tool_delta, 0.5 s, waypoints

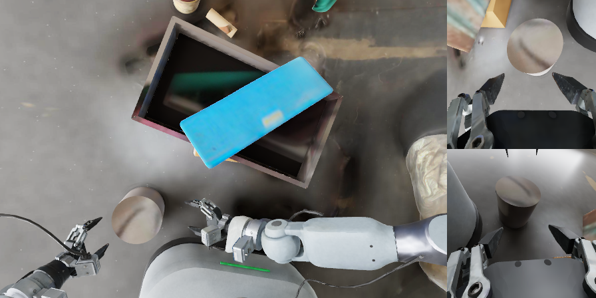R 23 844 -246, -76 64 8, -11 -26 96, 87. L -213 817 -276, 45 84 29, 11 26 -96, 88. Camera 1029, 15 99 -5, 99 -15 0

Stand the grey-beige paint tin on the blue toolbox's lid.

R501496509500500500501 L481510525499499500500
